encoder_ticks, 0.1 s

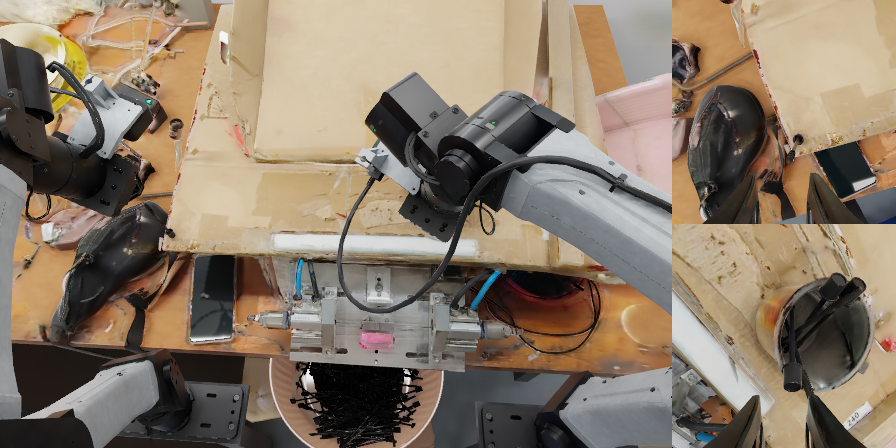R joints 46 83 79 -69 21 -16, 253 -91 256, 44 -5 -90, 76 -50 41, 23. L joints 16 63 72 -73 9 35, 237 310 287, 45 -4 -89, -32 -94 -12, 25. Camera -81 -4 778, 48 7 -87, 7 -100 -4
2568,2995,2948,1261,2282,1864,23,2229,2770,2865,1217,2152,2441,25

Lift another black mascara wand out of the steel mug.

2571,3012,2949,1269,2308,1866,24,2238,2762,2890,1211,2158,2449,26
